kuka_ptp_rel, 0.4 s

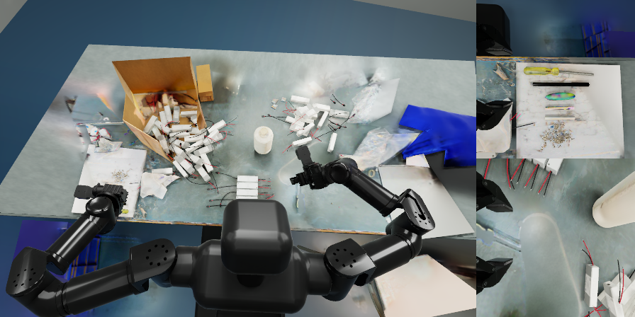R joints -56 -65 75 -114 -116 56 -46, 383 -239 111, 24 10 -97, 39 -92 0, 69. L joints -70 113 -103 -127 162 -20 64, 219 550 137, 0 21 -98, 100 -2 -1, 69. Camera 37 37 1213, 36 1 -93, 5 -100 1

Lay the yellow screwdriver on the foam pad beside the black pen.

R: GRIP(69.6)
L: PTP_REL {A1 -0.03, A2 -0.01, A3 0.15, A4 -0.17, A5 0.03, A6 -0.11, A7 0.14}
L: GRIP(69.7)
